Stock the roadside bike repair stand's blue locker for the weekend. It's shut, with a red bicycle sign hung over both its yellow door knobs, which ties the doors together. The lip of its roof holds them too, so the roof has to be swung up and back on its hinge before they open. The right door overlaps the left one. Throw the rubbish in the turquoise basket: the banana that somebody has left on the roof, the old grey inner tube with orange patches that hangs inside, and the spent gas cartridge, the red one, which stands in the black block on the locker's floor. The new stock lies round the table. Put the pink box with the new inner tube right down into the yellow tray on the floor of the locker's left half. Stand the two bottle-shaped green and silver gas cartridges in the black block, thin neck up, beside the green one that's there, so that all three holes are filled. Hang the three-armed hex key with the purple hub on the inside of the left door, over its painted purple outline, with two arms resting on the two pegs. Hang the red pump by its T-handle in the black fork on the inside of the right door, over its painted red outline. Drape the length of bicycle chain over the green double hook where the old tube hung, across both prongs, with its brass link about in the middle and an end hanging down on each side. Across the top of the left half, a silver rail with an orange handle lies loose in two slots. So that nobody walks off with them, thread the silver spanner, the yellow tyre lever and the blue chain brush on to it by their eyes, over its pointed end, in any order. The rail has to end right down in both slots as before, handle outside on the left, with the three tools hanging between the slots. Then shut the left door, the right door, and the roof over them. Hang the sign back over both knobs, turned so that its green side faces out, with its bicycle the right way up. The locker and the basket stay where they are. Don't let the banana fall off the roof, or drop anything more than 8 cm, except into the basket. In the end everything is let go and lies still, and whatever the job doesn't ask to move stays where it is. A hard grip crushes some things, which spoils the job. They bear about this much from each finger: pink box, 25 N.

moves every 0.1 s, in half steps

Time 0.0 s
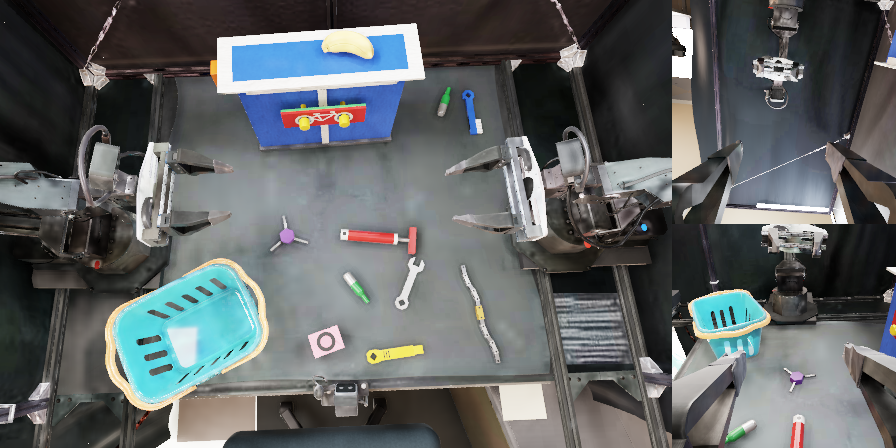C575 R543630293400499491491498600064 L464629293600496506495510599065

R483504511487508506500 L505500509500500503500
R470506523475516513500 L508498516501502504500
R456504529466520518500 L516498528506500508500
R453494528464520519500 L523490533511502509500
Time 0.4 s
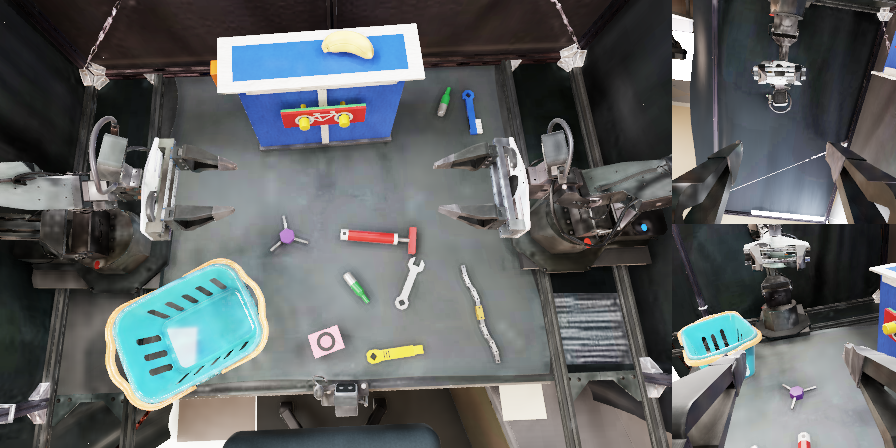C575 R537631298400491501500512599064 L465630296600500504496513599065

R453488528465520521500 L535486539513506513500
R454480526465520521500 L543484548514508517500
R455476522468518521500 L552486556515508521500
R459480516473516520500 L559486558514510523500
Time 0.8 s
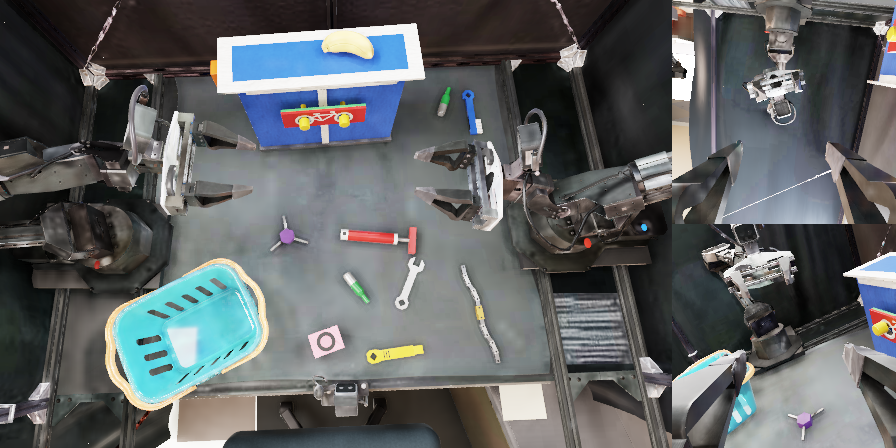C575 R530631304403483517511533594064 L472630304599511500499510600065

R465482514477514519500 L557482556512510521500
R465488511478514518500 L556482558509508521500
R468492511478514518500 L556480560509508521500
R468496511478512518500 L557478565509508521500
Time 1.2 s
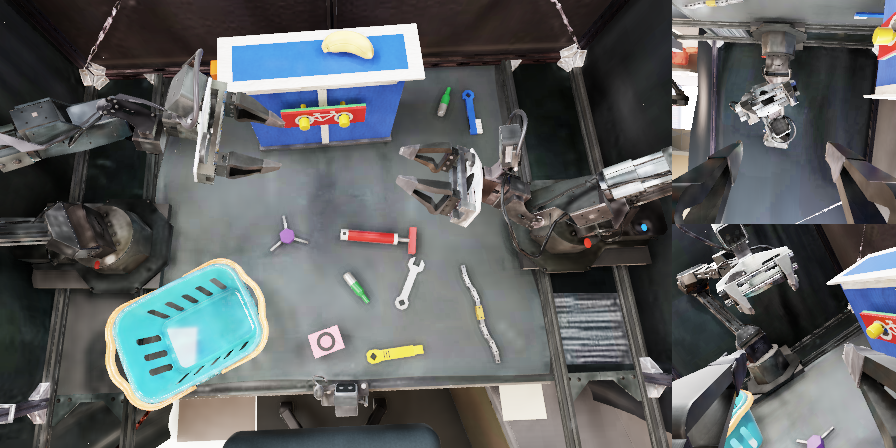C575 R524633307407479529517547587064 L483630313596527494504506600065

R478492505485506513500 L536478546507504512500
R480494504486508514500 L534476547507504512500
R477498504482510515500 L539472556507506515500
R475502505478512518500 L546472571510506518500
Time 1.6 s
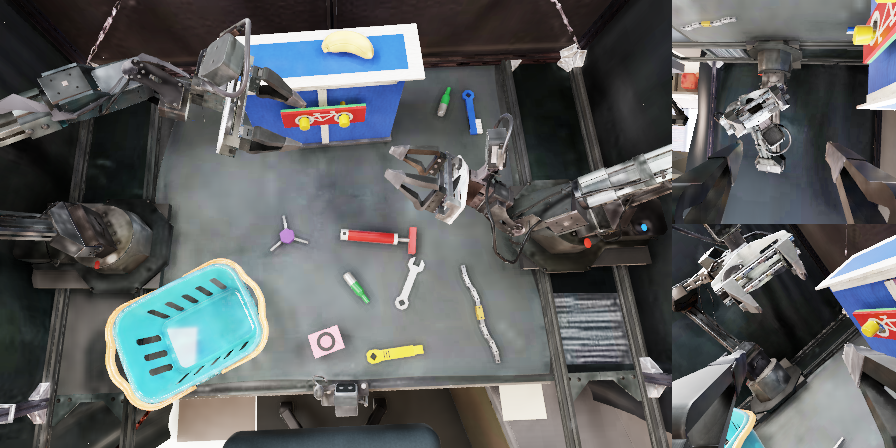C575 R521635310410477538520557579064 L490629322592538491508505600065

R482496500487506513500 L529472551509504511500
R483500501487508513500 L524470553509504511500
R481504503482510515500 L527470563507506515500
R478510505478512518500 L533468580508506516500
